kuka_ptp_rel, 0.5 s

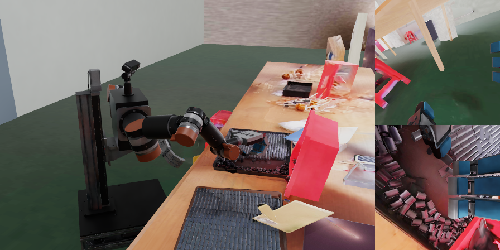R joints 19 41 108 82 -71 -52 2, 632 -448 57, 10 0 -99, -97 24 -10, 5, tips -98 -69 133, -89 -95 125, -54 -94 103, -29 -110 99. L joints -80 -76 -125 87 -69 -109 -3, 458 434 -301, 88 28 -38, 27 -96 -7, 144, tips -104 36 147, -157 204 127, -126 221 126, -95 234 127. Torso joints 280. Base. Head -33 30. Camera -204 -1997 854, 28 90 -34, 95 -30 0

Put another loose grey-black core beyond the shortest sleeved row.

R: PTP_REL {A1 -3.96, A2 3.68, A3 3.02, A4 -12.31, A5 -13.86, A6 0.44, A7 16.83}
R: GRIP(3.3)
L: GRIP(143.6)
